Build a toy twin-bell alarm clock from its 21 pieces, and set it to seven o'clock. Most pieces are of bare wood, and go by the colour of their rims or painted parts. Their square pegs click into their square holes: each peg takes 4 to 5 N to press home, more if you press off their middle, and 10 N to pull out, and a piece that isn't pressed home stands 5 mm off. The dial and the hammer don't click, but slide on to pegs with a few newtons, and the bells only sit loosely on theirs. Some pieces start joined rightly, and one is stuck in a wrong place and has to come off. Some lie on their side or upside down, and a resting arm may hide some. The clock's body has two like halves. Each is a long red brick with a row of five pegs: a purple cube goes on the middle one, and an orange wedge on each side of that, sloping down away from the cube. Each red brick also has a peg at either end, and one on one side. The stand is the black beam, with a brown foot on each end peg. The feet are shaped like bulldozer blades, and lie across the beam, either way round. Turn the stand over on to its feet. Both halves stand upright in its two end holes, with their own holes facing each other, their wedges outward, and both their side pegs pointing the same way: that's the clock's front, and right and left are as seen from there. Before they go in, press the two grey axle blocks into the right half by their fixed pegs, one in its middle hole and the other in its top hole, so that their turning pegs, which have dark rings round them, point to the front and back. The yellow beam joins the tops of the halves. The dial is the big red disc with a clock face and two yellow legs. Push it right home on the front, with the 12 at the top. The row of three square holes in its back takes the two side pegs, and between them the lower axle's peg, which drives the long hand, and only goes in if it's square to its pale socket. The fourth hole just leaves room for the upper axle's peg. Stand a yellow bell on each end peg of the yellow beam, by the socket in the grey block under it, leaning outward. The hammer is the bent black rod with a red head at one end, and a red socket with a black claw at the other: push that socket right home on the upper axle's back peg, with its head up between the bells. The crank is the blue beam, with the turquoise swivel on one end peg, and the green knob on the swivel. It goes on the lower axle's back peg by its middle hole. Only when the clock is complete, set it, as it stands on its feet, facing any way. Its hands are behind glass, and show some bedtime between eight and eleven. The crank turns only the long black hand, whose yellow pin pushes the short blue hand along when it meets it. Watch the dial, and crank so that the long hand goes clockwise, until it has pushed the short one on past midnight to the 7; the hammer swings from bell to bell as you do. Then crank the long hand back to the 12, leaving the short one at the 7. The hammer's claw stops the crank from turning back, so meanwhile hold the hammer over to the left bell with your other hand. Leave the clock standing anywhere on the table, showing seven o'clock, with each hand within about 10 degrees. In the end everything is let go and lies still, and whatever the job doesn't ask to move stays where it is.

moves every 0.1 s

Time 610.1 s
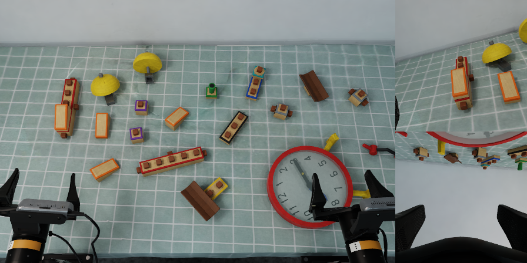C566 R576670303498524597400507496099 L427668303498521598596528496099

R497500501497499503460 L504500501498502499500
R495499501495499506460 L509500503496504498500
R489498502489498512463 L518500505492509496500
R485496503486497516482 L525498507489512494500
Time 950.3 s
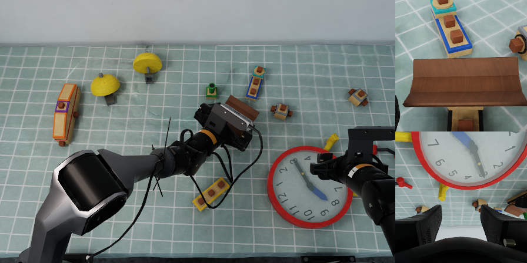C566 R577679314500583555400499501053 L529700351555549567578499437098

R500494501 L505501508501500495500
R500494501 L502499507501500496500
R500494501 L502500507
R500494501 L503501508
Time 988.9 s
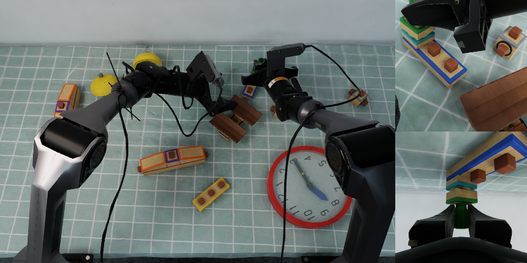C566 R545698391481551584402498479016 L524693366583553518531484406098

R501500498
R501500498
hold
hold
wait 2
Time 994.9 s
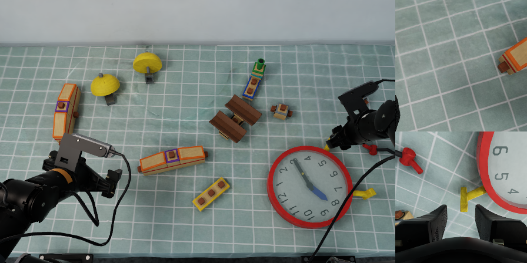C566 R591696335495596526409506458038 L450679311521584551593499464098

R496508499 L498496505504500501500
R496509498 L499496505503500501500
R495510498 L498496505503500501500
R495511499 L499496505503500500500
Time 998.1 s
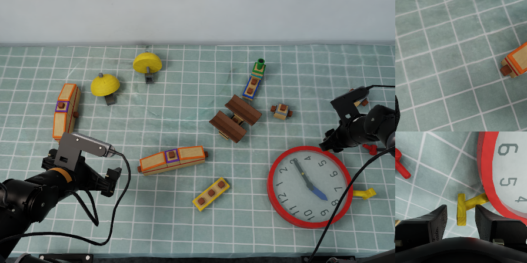C566 R590704336494597525409505458038 L450678312520583552593500463098

hold
hold
L500499501
hold
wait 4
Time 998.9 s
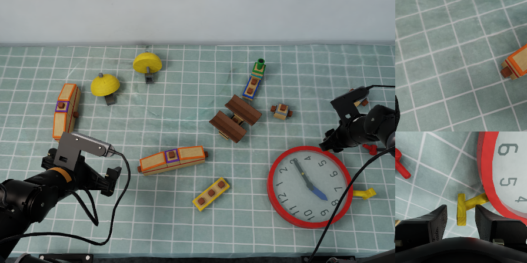C566 R590704336494597525409505458038 L450678313520582553593501463098

hold
R500500500500500500462
R500500500500500500462
R500500500500500500477
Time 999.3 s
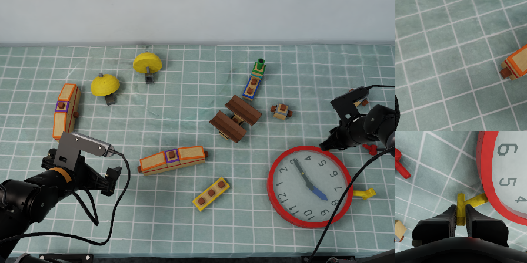C566 R590704336494597525409505458012 L450678312521582553593500464098

R501500500500500500489
R501500500500500500489
R500500500500500500489
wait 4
R500498500
R501496500
R501491500
R501487500
R500482500
R501478501
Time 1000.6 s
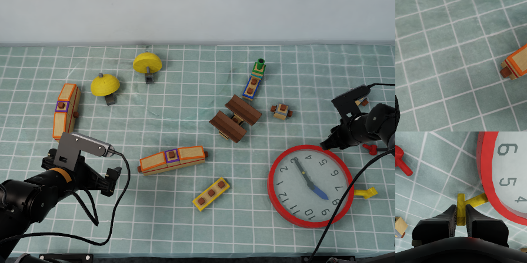C566 R589702336494596526409505458012 L450678312521582553593500464098

R501478501
R501478501
R501482501
R502485501
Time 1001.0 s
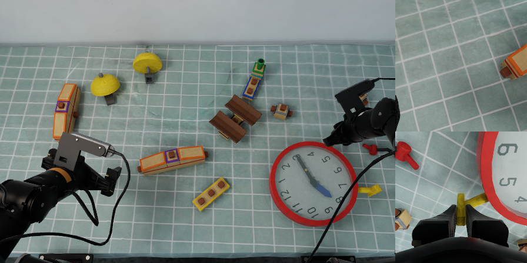C566 R589697336494596526410505458012 L450678312521582553593500464098

R502490501
R502492501
R502494501
R502494501
R502494501
R502494501
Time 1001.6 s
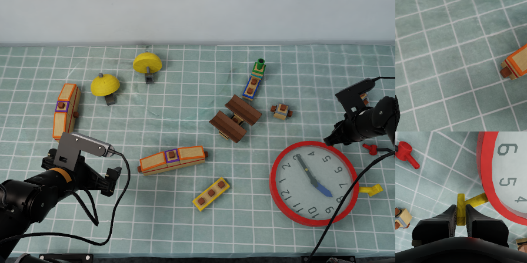C566 R589696336493597525410505457012 L450678312521582553593500464098

R502494501
R502495501
R501497501
hold
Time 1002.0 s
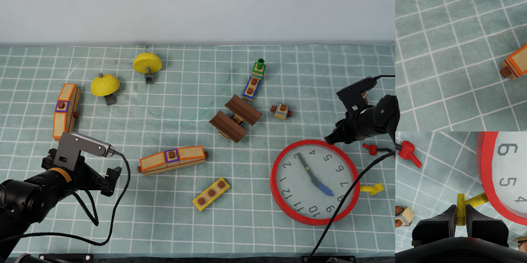C566 R589695336494596526410505458012 L450678312521582553593500464098

hold
hold
R500495501 L500497505503502503460
R500490501 L499495509505504505460
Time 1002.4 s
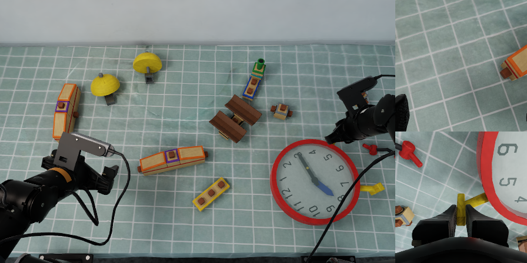C566 R590694336494596526409505458012 L450677313520582554593501463075

R497482505503500500490 L497490518510508509461
R495477509505499500490 L497486525514512513480
R490469515508498501490 L498478534520517518492
R487464519510497501490 L499472540523520522500
